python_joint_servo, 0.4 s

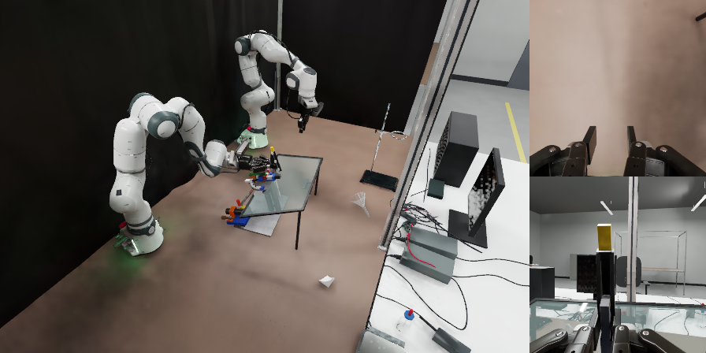R joints 38 16 33 -136 -125 96 147, 409 -33 301, 97 22 7, 22 -98 1, 16. L joints -20 -24 0 -144 0 117 -21, 375 407 282, -5 1 -100, 4 -100 -1, 36. Camera 954 -1103 1122, -39 70 -60, 88 48 0
right.servo_j([0.657, 0.281, 0.578, -2.375, -2.180, 1.670, 2.568])
right.gripper.move(0.016)
left.servo_j([-0.342, -0.427, 0.004, -2.516, 0.003, 2.040, -0.373])
left.gripper.move(0.036)

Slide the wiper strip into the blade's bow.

right.servo_j([0.664, 0.281, 0.590, -2.387, -2.161, 1.650, 2.574])
right.gripper.move(0.000)
